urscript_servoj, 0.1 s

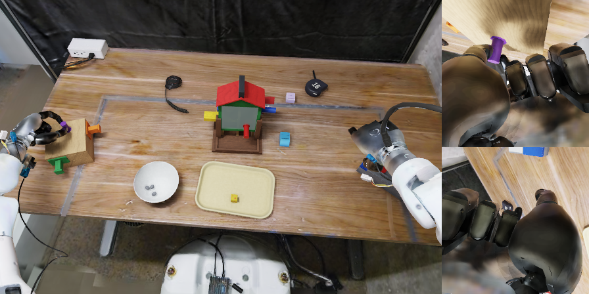R joints -106 -68 40 -148 -55 -12 42, 438 -325 239, 28 -22 -93, -96 -15 -26, 36, tips 3 -135 244, 3 -180 245, 13 -139 144, 30 -147 140, 45 -146 122. L joints 62 32 -27 -77 30 -12 -22, 576 541 101, 51 -45 -73, 68 73 4, 13, tips -36 148 234, -38 171 236, -17 145 149, 0 151 138, 18 158 128. Camera 38 19 900, 52 2 -86, 4 -100 0
servoj([-1.8456, -1.1943, 0.6908, -2.5839, -0.9576, -0.2028, 0.7344]) # right
rq_move(159) # right
set_thumb([0.003, -0.135, 0.244]) # right
set_index([0.003, -0.180, 0.245]) # right
set_middle([0.013, -0.139, 0.144]) # right
set_ring([0.030, -0.147, 0.140]) # right
set_little([0.045, -0.146, 0.122]) # right
servoj([1.0765, 0.5669, -0.4652, -1.3481, 0.5218, -0.2085, -0.3825]) # left
rq_move(220) # left
set_thumb([-0.036, 0.148, 0.234]) # left
set_index([-0.038, 0.171, 0.236]) # left
set_middle([-0.017, 0.145, 0.149]) # left
set_ring([0.000, 0.151, 0.138]) # left
set_little([0.018, 0.158, 0.128]) # left

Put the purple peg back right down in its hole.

rq_move(158) # right
set_index([0.003, -0.180, 0.244]) # right
servoj([1.0755, 0.5669, -0.4651, -1.3466, 0.5227, -0.2094, -0.3815]) # left
rq_move(255) # left
set_thumb([-0.036, 0.147, 0.235]) # left
